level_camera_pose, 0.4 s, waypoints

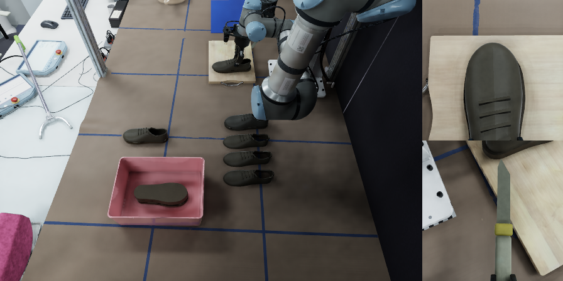R 272 935 1367, -12 97 -22, -89 0 46, 17. L 122 965 1162, -16 99 0, 0 0 100, 46. Camera 1031, 0 82 57, 100 1 0
R568734592488597478411500546017 L531741541484599500500500600046

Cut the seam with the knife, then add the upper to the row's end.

R558740591496598481401499517000 L531741540483599500499500600006
